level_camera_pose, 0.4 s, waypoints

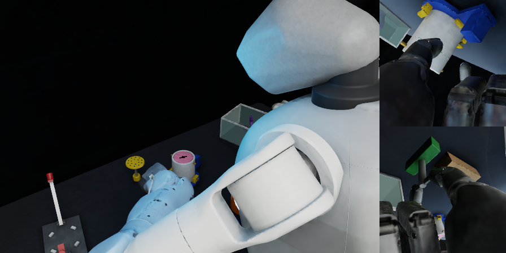R 427 660 960, -8 99 -15, 74 -4 -67, 18, tips -51 -80 195, -48 -105 196, -27 -76 98, -7 -80 92, 11 -87 83. L -60 724 813, 29 76 57, -89 0 46, 36, tips -50 74 198, -48 118 198, -22 76 100, -3 78 94, 16 85 83. Camera 797, 0 55 84, 100 0 0
R607665490492599485574496433018t500500500i500500500m500500500r500500500l500500500 L485681453529576557411500546036t500500500i500500500m500500500r500500500l500500500

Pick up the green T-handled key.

R593666488484595473575494434000t500501500 L485681453529576557411500546038
